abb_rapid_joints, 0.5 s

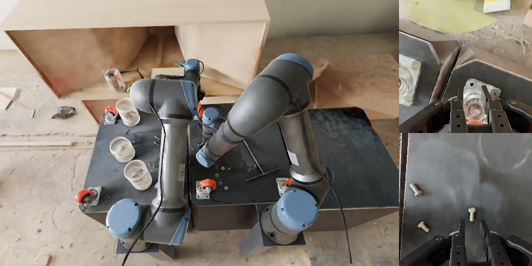R joints -43 -123 -127 -20 90 35, 411 -31 34, 0 0 -100, 20 -98 0, 23. L joints -98 -146 -70 -54 90 -30, 740 42 45, -1 0 -100, 37 -93 -1, 26. Camera -184 28 1089, 56 0 -83, -4 -100 -2
T_ROB_R: MoveAbsJ [-42.6,-122.8,-127.1,-20.2,89.9,34.7], vmax, fine, tool0;
T_ROB_R: g_MoveTo 22.5;
T_ROB_L: MoveAbsJ [-97.7,-146.4,-70.1,-53.7,90.3,-30.4], vmax, fine, tool0;
T_ROB_L: g_MoveTo 26.5;

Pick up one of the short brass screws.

T_ROB_R: MoveAbsJ [-42.6,-125.6,-127.0,-17.6,90.0,34.6], vmax, fine, tool0;
T_ROB_R: g_MoveTo 22.2;
T_ROB_L: g_MoveTo 26.8;
